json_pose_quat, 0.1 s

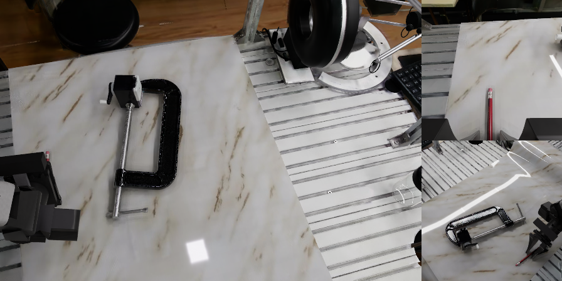R 255 68 12, 6 86 -51, 100 -8 -2, 27. Camera 482 -291 819, 17 42 -89, 96 -25 7
{"arm": {"position": [0.255, 0.068, 0.012], "rotation": [0.343, -0.641, -0.586, -0.358], "gripper": 0.027}}

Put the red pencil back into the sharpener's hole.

{"arm": {"rotation": [0.342, -0.640, -0.587, -0.359]}}
